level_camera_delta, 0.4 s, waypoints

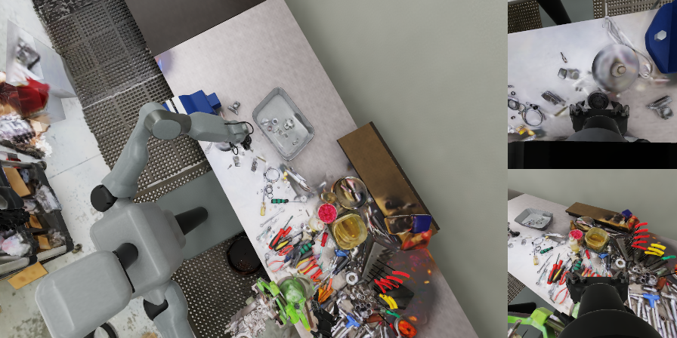R 322 1065 -481, 32 82 47, 84 -2 -55, 89. L -46 1313 260, 10 99 3, -38 1 92, 87. Camera 1325, 0 100 7, 100 0 0

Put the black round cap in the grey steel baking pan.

L501511502501500499472
